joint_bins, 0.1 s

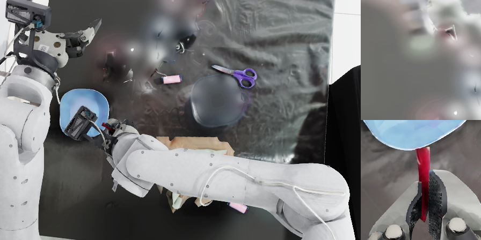R joints -17 -88 -8 -85 -30 27 51, 379 174 80, 36 42 -83, 87 -47 14, 4. L joints 71 -80 -93 -118 74 -5 -51, 561 251 333, 96 -14 -24, -15 -99 -2, 121. Camera 224 -5 1129, 19 2 -98, 12 -99 0

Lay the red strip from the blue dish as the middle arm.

129 133 127 123 128 125 127 2 128 128 128 128 128 128 128 255
